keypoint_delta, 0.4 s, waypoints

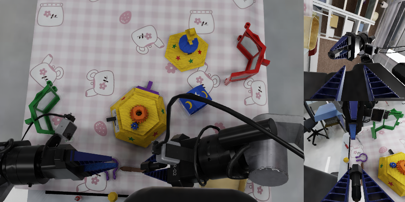R -8 805 19, -81 57 -11, 2 22 97, 26. L -90 761 30, 98 -20 8, -21 -93 29, 42. Camera 968, 0 98 21, 100 0 0

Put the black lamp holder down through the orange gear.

R498494507473456530471446481 L500500500
